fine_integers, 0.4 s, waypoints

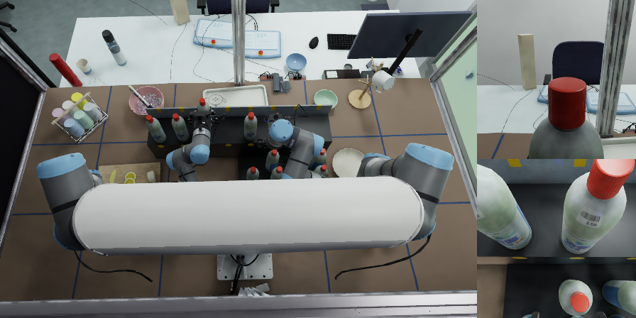R 409 -137 307, 26 0 -97, -1 -100 -1, 57. L 612 169 307, 94 -1 -35, -1 -100 0, 58. Camera -149 16 1496, 39 0 -92, -3 -100 -1
40901,-13672,30658,-31094,228,-4046,5708,61234,16865,30692,25759,-143,17941,5750

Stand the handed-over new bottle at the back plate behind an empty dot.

40639,-16190,24887,-31107,226,-4045,5751,62039,16909,30809,25755,-130,17978,1856
